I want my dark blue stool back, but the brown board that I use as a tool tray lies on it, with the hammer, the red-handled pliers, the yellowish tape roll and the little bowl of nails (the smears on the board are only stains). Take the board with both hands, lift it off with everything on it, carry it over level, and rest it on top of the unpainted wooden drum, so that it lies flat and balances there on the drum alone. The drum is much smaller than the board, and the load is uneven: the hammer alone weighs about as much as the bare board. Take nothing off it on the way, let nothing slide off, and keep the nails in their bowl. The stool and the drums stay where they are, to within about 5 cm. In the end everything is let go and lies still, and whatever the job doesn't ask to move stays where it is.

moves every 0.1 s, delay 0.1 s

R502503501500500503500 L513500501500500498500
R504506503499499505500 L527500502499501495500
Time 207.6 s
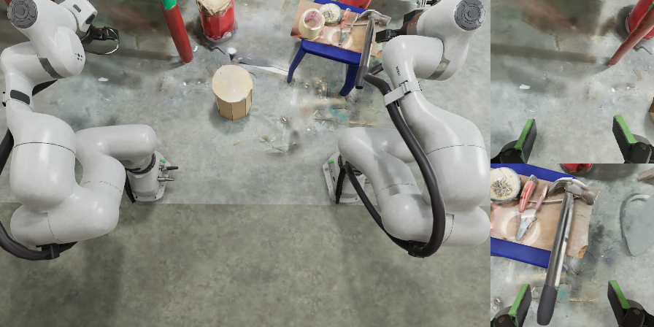C577 R619711405500589546600499500091e604665256 L381712404502589546600496502091e398666256

R506509505499499508500 L542501503499501493500
R507511506498497511500 L552502504498502491500
R506511508499496512500 L556502504498501490500
R503507509500496509500 L543502503498501492500
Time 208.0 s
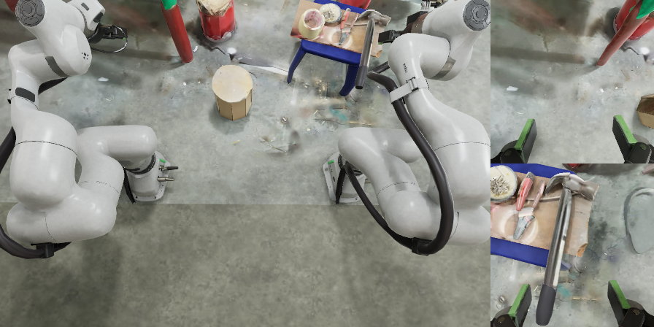C577 R622715404493589544600508500091e606664257 L392712406509589546599490500091e396665257

R503505510500497509500 L542501503498500492500
R503504511500497509500 L544501505499500491500
R505505512500496511500 L551500506499501490500
R504502511500496508500 L540499506500500492500
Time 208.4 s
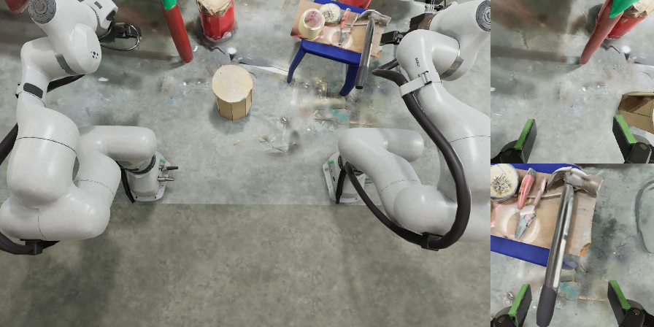C577 R623718405486589543599515501091e609662259 L402713406516589544599483499091e393664258

R505503512500497509500 L541500507499500492500
R505503512500497510500 L544500509499500491500
R506505512500497511500 L549500510499500490500
R507506512500496512500 L553500511499501490500
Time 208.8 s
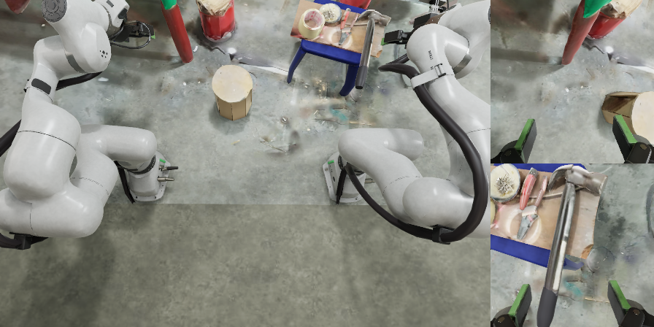C577 R624720407476588541597525502091e613659263 L415714407524587542597475497091e389661261

R507506513500496512500 L555500511499501490500
R507506512500496511500 L553500511499501490500
R507506512499496512500 L553500512498500489500
R507506512499496512500 L553500513498500489500
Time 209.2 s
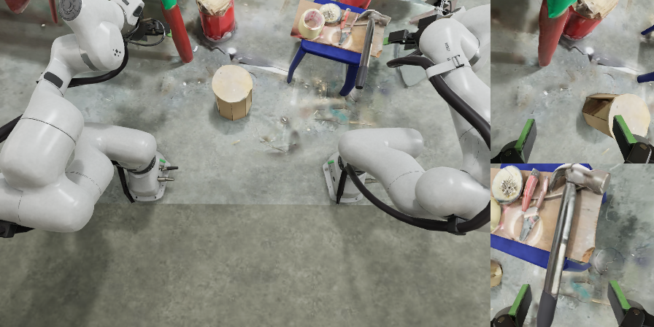C577 R626723409467585540594535503091e618657267 L428715409532586541594467495091e386658265

R506505511499496512500 L551500513498500489500
R506505510498496512500 L552501514498501489500
R506506508498496512500 L553502514498501489500
R506505507498496512500 L550502513498501490500
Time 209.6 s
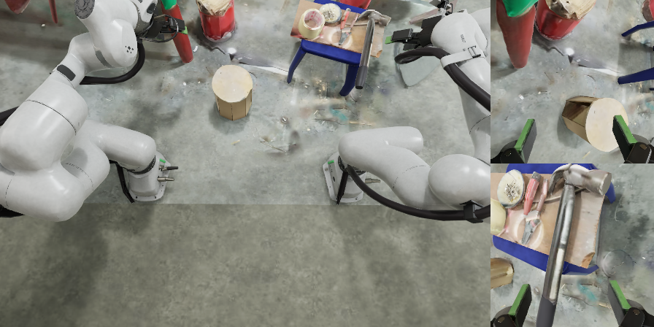C577 R628726411456581538588547504091e623654273 L443716413542582539590457494091e383652274

R506505507498496512494 L550502514498501490494
R506505507498495513494 L551502515498501489494
R505504507498495512495 L547502515499501490495
R506504508498495512500 L548503516499501490500
